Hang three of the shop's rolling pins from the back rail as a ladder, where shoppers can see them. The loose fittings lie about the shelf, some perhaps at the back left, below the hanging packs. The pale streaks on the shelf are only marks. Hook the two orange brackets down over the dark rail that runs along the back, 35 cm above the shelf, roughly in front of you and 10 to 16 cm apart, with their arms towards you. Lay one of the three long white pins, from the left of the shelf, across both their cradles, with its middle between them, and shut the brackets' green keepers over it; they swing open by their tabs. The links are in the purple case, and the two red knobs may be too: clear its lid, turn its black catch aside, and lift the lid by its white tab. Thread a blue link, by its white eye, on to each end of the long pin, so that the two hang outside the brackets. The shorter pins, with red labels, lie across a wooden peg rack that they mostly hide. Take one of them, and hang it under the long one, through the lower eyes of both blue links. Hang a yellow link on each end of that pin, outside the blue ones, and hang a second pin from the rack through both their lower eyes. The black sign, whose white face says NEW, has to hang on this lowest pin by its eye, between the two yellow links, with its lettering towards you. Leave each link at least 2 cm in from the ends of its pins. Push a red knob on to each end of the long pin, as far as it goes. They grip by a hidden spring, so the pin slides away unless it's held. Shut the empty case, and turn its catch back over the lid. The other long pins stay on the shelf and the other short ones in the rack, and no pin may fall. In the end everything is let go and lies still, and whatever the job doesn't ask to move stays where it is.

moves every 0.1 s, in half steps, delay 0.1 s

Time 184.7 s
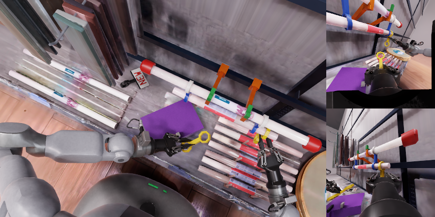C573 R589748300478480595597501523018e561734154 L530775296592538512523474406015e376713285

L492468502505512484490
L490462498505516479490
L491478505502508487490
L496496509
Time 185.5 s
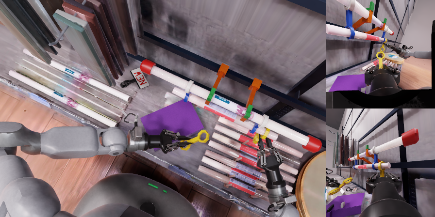C573 R589748300478480595597501523018e561734154 L528768296597526504511475404015e373711285

hold
hold
R498500501
R496500502
R496500502500500500522
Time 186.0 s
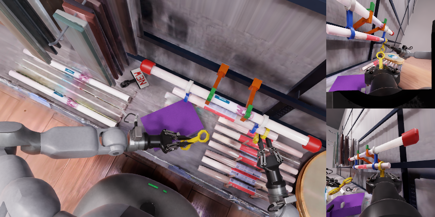C573 R589748300478480595597501523018e561734154 L528768296597526504511475404015e373710285

R498500501500500500522
R500500500500500500518
R499500498498500501506
hold
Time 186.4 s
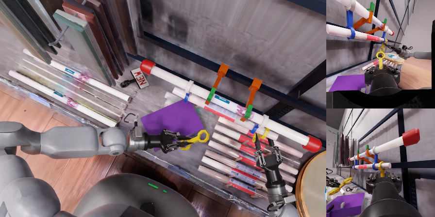C573 R588747300478480595597502523038e561734154 L528768296597526504511475404015e373710285

hold
hold
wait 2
R508504480
R512508459
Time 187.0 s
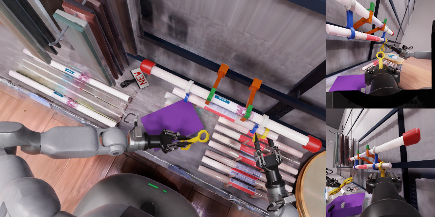C573 R588748299478480596597502523039e561733153 L528768296597526504511475404015e373710285

R497518434503496501500
R479524418504494503500
R430534440503488514500e449512473
R388530469505480522500e435528494
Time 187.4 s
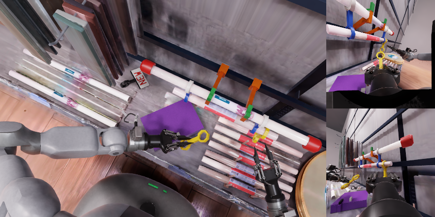C573 R585751286475478594596504527039e558732146 L528768296597526504511475404015e373710285

R374528490503478535500
R380536496497476540500
R399532502493478538500
R423530505490482532500
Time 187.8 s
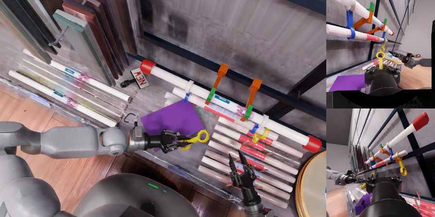C573 R559758284466471589586529543039e548736146 L528768296597526504511475404015e373710285

R453518505493488522500
R472512503496492514500
R464514508491488521500
R447522510483484532500
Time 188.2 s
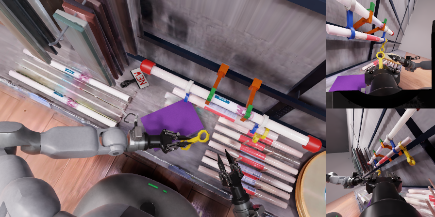C573 R552762284463471588577544547039e546738147 L528768296597526504511475404015e373710285

R427526516473480539500
R420526520464476544500
R433514515470482534500
R454508511479488520500e489500492
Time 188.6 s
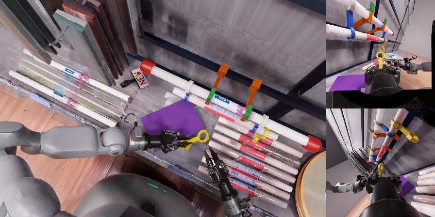C573 R540767288458478588556570544039e546738147 L528768296597526504511475404015e373710285

R475502504489494508500e489502497
R493496504
hold
hold
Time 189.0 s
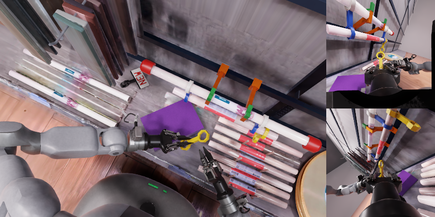C573 R536768288456482588550577540039e545738146 L528768296597526504511475404015e373710285

hold
R491494514
R483490527499502498500
R474486541
R469484548
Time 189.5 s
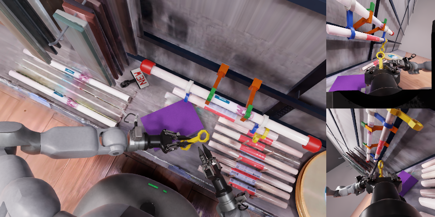C573 R534767292457484589551576539039e544738147 L528768296597526504511475404015e373710285

R476488540
R481492528
R489498513500500500461
R494498506500500500461
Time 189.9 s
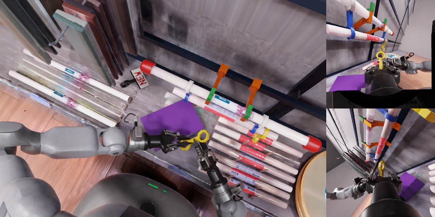C573 R530765299457483589551576539027e542741151 L528768296597526504511475404015e373710285

R496500500500498500473
R498502501498500501484
R497502499498500501484
R497500499500500500484
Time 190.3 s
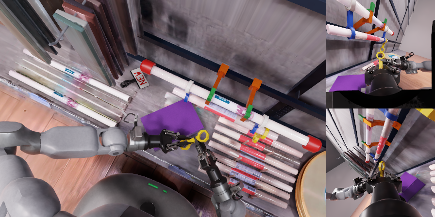C573 R530765300457483589551576539017e542741152 L528768296597526504511475404016e373710285

hold
hold
L502500499500500500521
L502500499500500500521
L502500499500500500518
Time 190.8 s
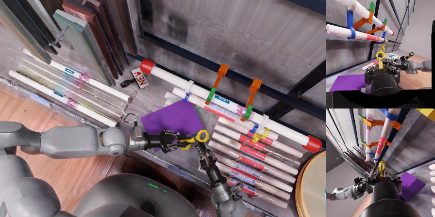C573 R530765299457483589551576539017e542741152 L528768296597526504511475404024e373710285

L500500500500500500505
hold
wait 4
L486496499
L470492500
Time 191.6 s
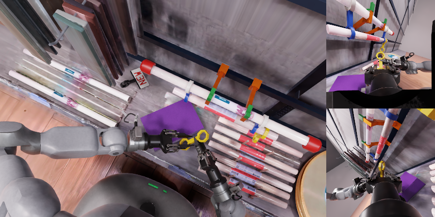C573 R530765299457483589551576539017e542741152 L528768296597526504511475404036e373710285

R503502496 L462492500
R503502494 L466490500
R505504493 L471492497
R508502494 L477494499
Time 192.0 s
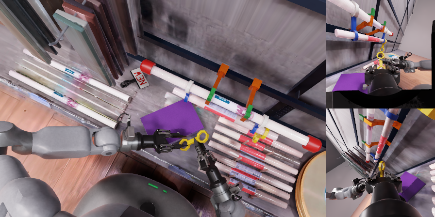C573 R529765299457483589551576539017e542741151 L521766296597526504511475404036e368705284

R508502494 L479494500
R507502496 L489496501
R507500496 L491498500
R508500494 L489498501
